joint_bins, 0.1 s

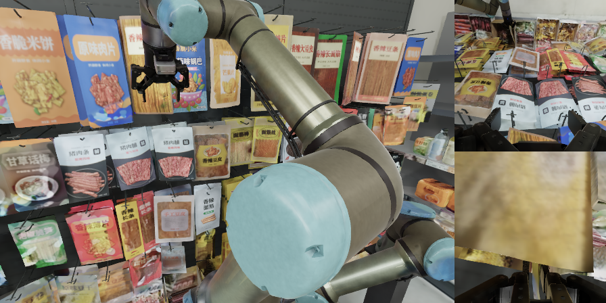R joints 146 38 17 -197 -135 17, 470 298 169, 89 7 -45, -18 96 -20, 17. L joints 103 -117 80 -83 -96 10, 307 485 1229, 51 1 -86, -2 100 0, 88. Camera -380 558 1317, 87 -35 -35, -38 -93 0

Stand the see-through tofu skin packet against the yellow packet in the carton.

130 120 144 121 127 130 50 128 128 128 128 128 128 255
